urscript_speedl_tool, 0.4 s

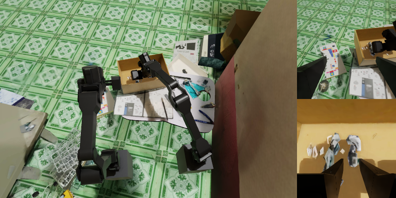R -50 944 664, -30 87 39, 93 19 30, 27. L -230 679 454, -8 64 77, 100 2 8, 86. Camera 971, -1 89 46, 100 1 0

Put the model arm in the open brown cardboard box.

speedl(in_tool([0.015, -0.001, -0.058, 0.00, 0.00, 0.00]), a=5) # right
rq_move(174) # right
speedl(in_tool([0.000, 0.000, 0.000, 0.00, 0.00, 0.00]), a=5) # left
rq_move(0) # left
